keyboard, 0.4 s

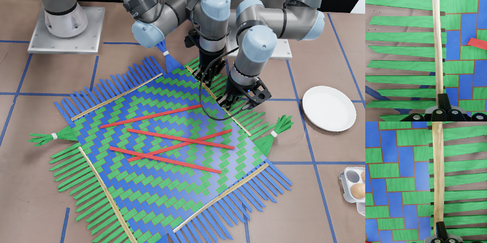R 134 770 598, 6 99 -8, 82 0 58, 0. L 196 770 505, -5 100 4, -82 -1 -58, 1. Camera 802, 5 87 50, 100 -6 0

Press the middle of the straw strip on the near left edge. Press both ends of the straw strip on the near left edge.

R> a37 f6 w53 i3 j3 L> d38 f6 s45 k1 l2 x1
